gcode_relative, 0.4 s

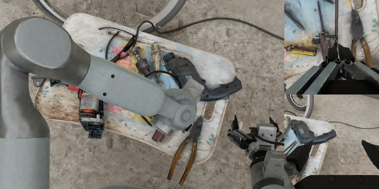R 421 -205 178, 81 14 -57, 17 -99 0, 92. L 382 -9 78, 13 -6 -99, -42 -91 0, 5. Camera 115 31 1223, 27 7 -96, 24 -97 0

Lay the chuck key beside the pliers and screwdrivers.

T2 G91 G1 X4.0 Y-13.1 Z-59.0 A0.0 B-0.1 C-0.4 S0.0
